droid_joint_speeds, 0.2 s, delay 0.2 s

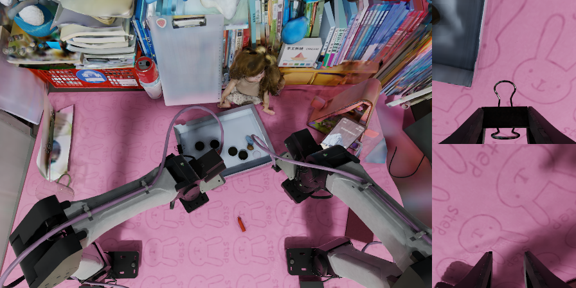R joints 21 78 50 -63 1 -14, 192 -241 91, -2 -2 -100, 57 -82 0, 25. L joints -54 100 68 -56 0 6, 184 58 75, 2 -2 -100, -86 -50 -1, 31. Camera 48 -6 822, 37 -1 -93, -2 -100 0

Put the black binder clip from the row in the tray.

[0.44, 0.03, -0.04, 0.06, -0.01, 0.53, 0.72, 0.28, 0.39, 0.53, -0.14, -0.01, 0.11, 0.81]
